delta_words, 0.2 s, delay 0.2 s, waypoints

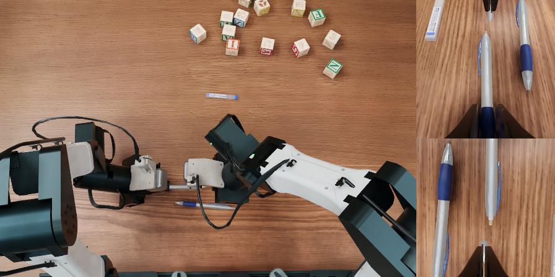R 21 870 179, -37 93 -4, -1 4 100, 4. L -93 883 183, 80 60 -1, 0 -1 -100, 17. Camera 898, 0 95 32, 100 0 0

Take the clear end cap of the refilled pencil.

R left 6 up 6 away 7 tipaway 2 tipleft 1 close 3 L near 1 tipaway 0 close 1
